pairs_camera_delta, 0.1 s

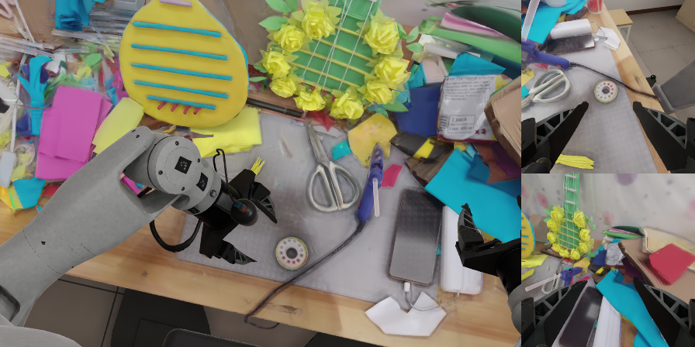R 342 47 892, -5 -65 76, 100 -7 1, 82. L 5 106 1002, 56 48 68, -45 86 -25, 77. Camera 1058, 0 -27 -96

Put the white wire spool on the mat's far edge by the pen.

L: position x=+4 y=+1 z=+4 rotation rx=+0.6 ry=-0.1 rz=+1.6 grip=-1
